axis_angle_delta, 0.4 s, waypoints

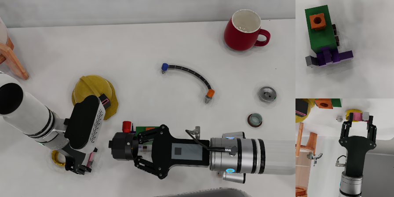R 262 31 225, 20 98 -10, -98 19 -11, 18. L 307 131 49, -8 -25 -96, -94 34 -1, 42. Camera 98 21 775, 43 -5 -90, -12 -99 0

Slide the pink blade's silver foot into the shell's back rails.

right position: 2.6 -1.9 -4.1; rotation: -0.45 0.85 -0.27 27.7; gripper: 0.5
left position: 9.8 -2.7 5.7; rotation: -0.40 -0.78 0.48 25.8; gripper: 3.0
